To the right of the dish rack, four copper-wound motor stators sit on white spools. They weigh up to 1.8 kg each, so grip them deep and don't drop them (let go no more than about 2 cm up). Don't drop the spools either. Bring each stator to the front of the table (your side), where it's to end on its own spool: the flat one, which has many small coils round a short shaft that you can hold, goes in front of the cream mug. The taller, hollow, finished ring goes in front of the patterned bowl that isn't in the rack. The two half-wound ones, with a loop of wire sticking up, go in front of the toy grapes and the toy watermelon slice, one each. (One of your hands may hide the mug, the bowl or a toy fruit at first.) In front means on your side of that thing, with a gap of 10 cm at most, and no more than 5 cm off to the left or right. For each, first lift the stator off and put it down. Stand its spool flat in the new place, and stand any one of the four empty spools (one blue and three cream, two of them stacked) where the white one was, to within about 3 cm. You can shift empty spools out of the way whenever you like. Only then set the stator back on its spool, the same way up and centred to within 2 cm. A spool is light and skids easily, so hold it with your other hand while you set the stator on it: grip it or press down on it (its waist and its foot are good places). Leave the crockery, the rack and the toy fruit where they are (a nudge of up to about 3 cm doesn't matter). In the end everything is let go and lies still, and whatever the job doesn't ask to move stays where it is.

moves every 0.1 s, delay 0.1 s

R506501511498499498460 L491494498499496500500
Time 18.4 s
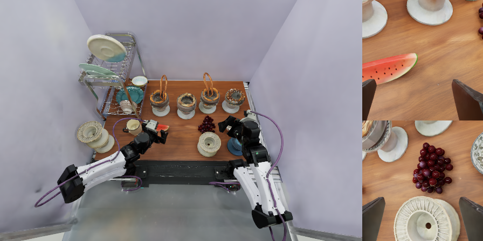C560 R563683356484544589591542495086 L470705359543528586590489459086

R511503522496499496460 L482489497498492501500
R517504534494498493461 L472482495497488501500
R517497542496495492488 L466471496497484499500
R515486546500492491492 L463467497497482499500
R510476536505492493500 L470479498496485500500
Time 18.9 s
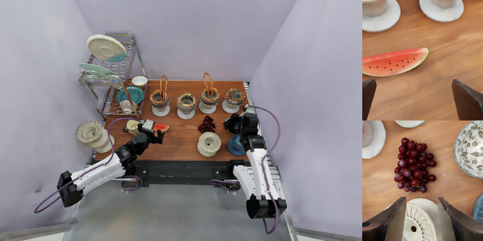C560 R568691362489558581592537487037 L465703357537531588593490465086

R511476537506492493500 L467484497495485502500
R513478538505493492500 L463486496494483502500
R518480546503493491500 L458476495495481501500
R515482540503494492500 L465475496498484499500
R516486540502494492500 L463477496497483500500
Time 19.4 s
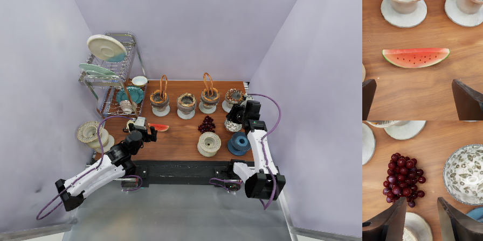C560 R574691377489565575596528490037 L453695355521535591598489482086

R517483539502494492500 L460482495496483500500
R520482547501493491500 L455477494496481500500
R517486538501495492500 L463477495498484499500
R516491535499494493500 L464478493498486499500
R517491534498494492500 L463481493497486500500
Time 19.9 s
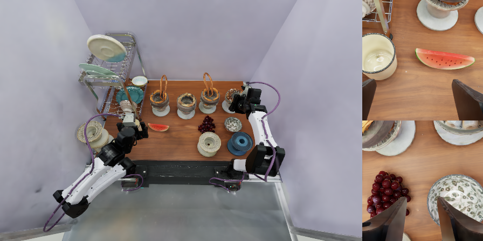C560 R580692392490570571598520494037 L439688354502539592599490502086

R521490542497494492500 L457478493496484500500
R518492534497495493500 L468479494498488500500
R517496531496495493500 L471479493497491500500
R518496530495494493500 L472482493496492501500
R521495538494494492500 L464479493495489501500
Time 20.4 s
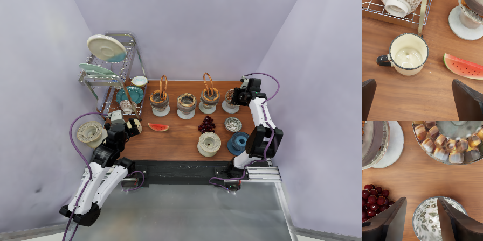C560 R586693405490575565599513500037 L425683353483543589597490523086

R519496530495495493500 L473481495497492501500
R518500528494495493500 L476480495496495500500
R518501526493495493500 L476480496496495500500
R520499535493495492500 L467475495496492500500
R517500525494496493500 L477478498498495501500
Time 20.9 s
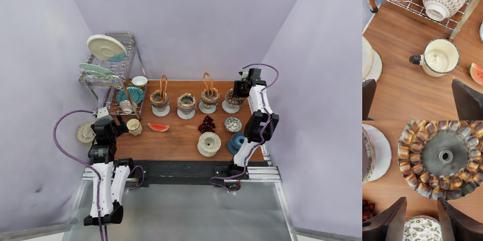C560 R591694420491580559600507506037 L409678350465548581590493543086

R514503516493497494500 L480478498497497501500
R511501509493497495500 L479476498497497501500
R511497515495497495500 L468470495497492501500
R509497511497497496500 L473475497498493501500
R506499501496498497500 L477478498498495501500
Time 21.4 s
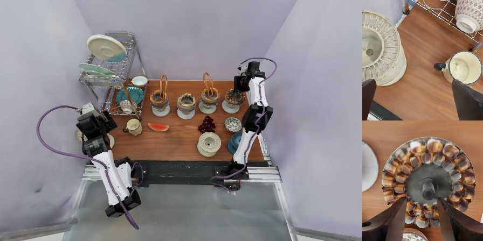C560 R595697431493584554599502510037 L396671348453553571582496557086

R503497494497499498500 L481480498498496500500
R503492496 L478477496499494501500
R503491499 L477477496499493501500
R503490500 L484482497499496501500
R503491501 L487484498499497501500
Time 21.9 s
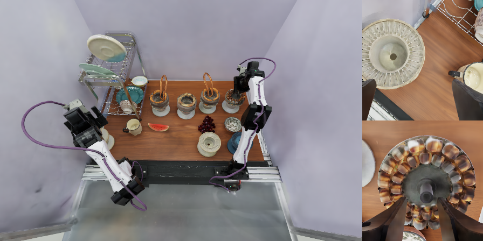C560 R596698430493586550599502512037 L387666347448557563576498565086

R503493501 L489485498500497502500
R502497500 L491485498501497502500
L491485498501497502500
L490484497501497502500
L490484498501497502500
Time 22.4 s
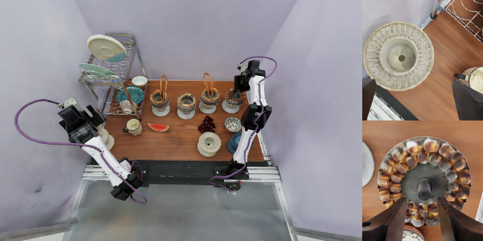C560 R596697430493586551599501512037 L383665346445559560573499568086

L490486498501497502500
L494487499
L497488499501499503500
L498488500502500503500
L499488500502500503500
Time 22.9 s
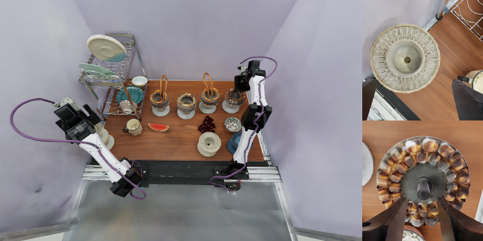C560 R596697430494586551599501512037 L380664346444560557571499571086

L498488499502500503500
L499488500502500503500
L499489500502500503500
L499493500
L499497499
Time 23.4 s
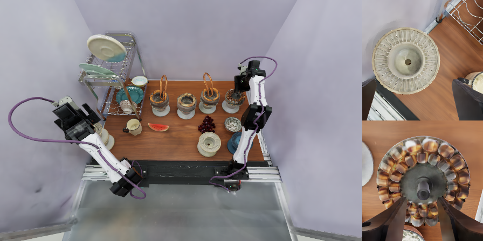C560 R596697430494586551599501512037 L380662346443559558571500570086

hold
hold
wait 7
R501505500
R502510499
R502515499
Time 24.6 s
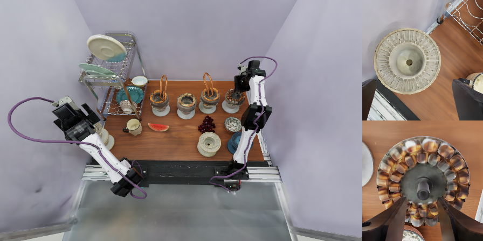C560 R597697430494586551599500512037 L380662345443558558571500571086

R502516497
R501509499
R501503500503500499500
R500497501504500499500
R500499500
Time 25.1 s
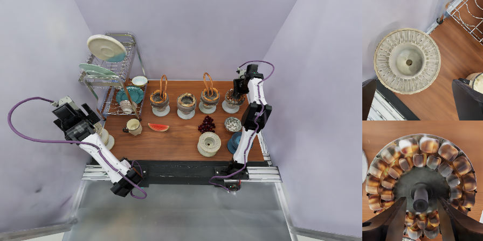C560 R597704430494587549599501511036 L380662345443558558571500570086

R499502499
R498505498
R498505497
R498504497
R498504496
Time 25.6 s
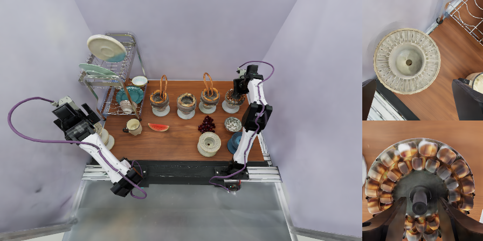C560 R597704431494585552599500511036 L380662345443558558571500570086

R498505495
R498504495
R498505495
R498505495
R498505495
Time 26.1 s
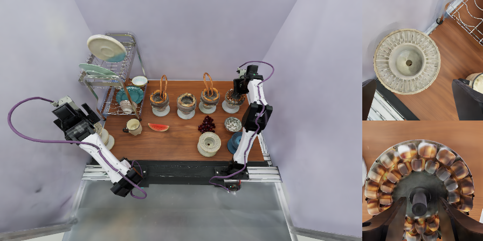C560 R597704431494584553599500511036 L380662345443558558571500570086

R498504495497500501500
R498504495497500501500
R498504495497500501500
R499504495497500500500
R499504495497500500500
R499504495497500500464
R499504495497500501464
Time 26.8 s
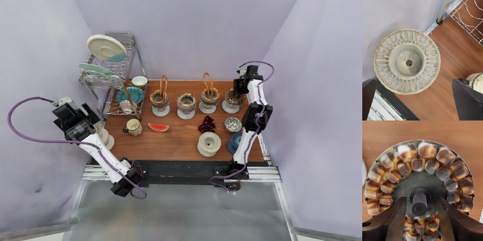C560 R597704431495584554599499511036 L380662345443558558571500570086

R499504496497500501477
R500505497498500500486
R500504498498500500486
R500504498498500500486
R501496502501500500490
R501487507505500499490
R501487507505500499490
R501488507505500499490
R501488505504500500490
R501488505504500499490
R500488505504499499490
R501488505504500499490
R501489505504500500490
R501489505504500500490
R500489505504500500490
R501489505504500499490
R501486507505500499490
R501482508506500499490
R501482508506499499490
R501483509507500499490
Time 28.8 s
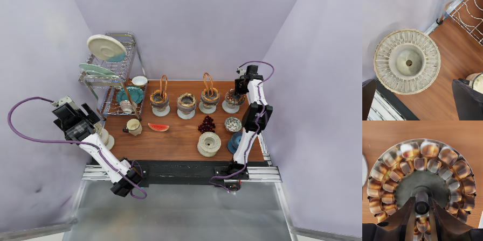C560 R597704430494585553599500511016 L380662345443558558571500570086

R501483511507500499490
R502482512508500499490
R501475510507500499490
R501468509506500499490
R498456506506499499490
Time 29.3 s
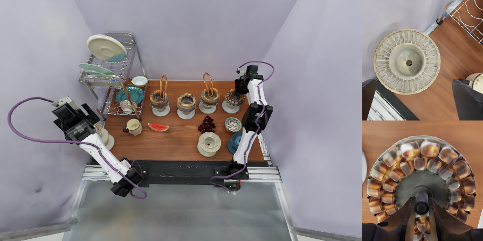C560 R597704429494586551599500512016 L380662345443558558571500570086

R496445506508498500490
R488434501511496499490
R481424497514495499490
R483429504517495499490
R475430500518494499490
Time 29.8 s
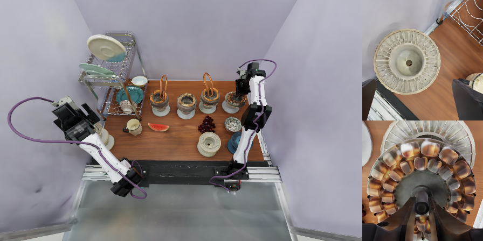C560 R596700422493592539599503511016 L380662345443558558571500570086

R467428497519494499490
R472430501521494498490
R478431504522495499490
R476431498522496499490
R472436492520497500490
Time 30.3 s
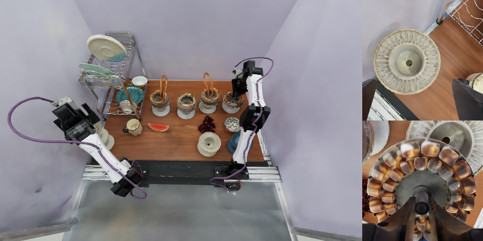C560 R588695418491593536599503517016 L380662345443558558571500570086

R463440486518496500490
R454441483518495501490
R461444492519496502490
R461448493520497502490
R463451494520498502490
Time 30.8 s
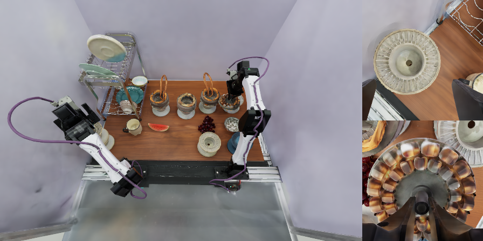C560 R577689409490593534597503522016 L380662345443558558571500570086

R461456492520498502490
R456457490520497502490
R452457491521497503490
R452458493522497504490
R453460495522498505490
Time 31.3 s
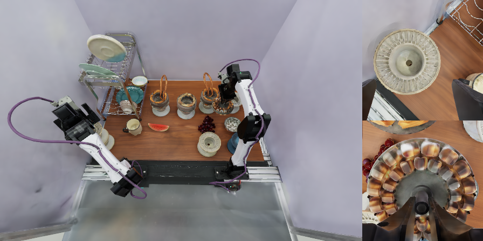C560 R564688399489594532596501528016 L380662345443558558571500570086

R454462495522498505490
R455465496521499505490
R455466495520499505490
R454467495520499506490
R455468494520499507490
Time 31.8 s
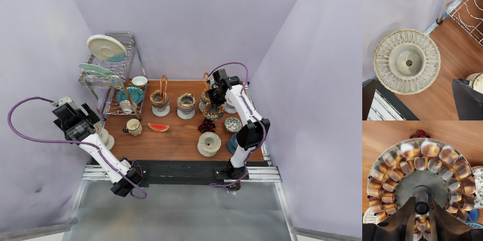C560 R548687389488594533594500534016 L380662345443558558571500570086

R455470493520499508490
R455470492519500508490
R455471492519500508490
R454474493519500509490
R453478494519499510490
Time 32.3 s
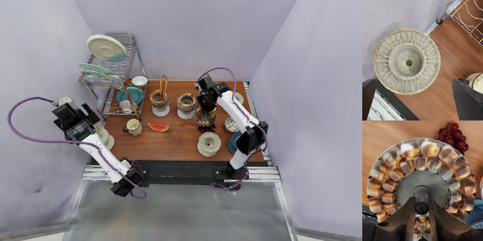C560 R533688379487594533592498540016 L380662345443558558571500570086

R454480494518500510490
R453484498518500511490
R452486501519500512490
R452489503519500513490
R453493505519499513490
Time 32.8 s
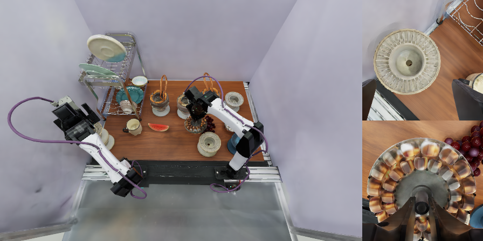C560 R520694369486593533589497546016 L380662345443558558571500570086

R454497505519499514490
R457497508519499514490
R463502507518499514490
R467503506518498515490
R472497510518499515490
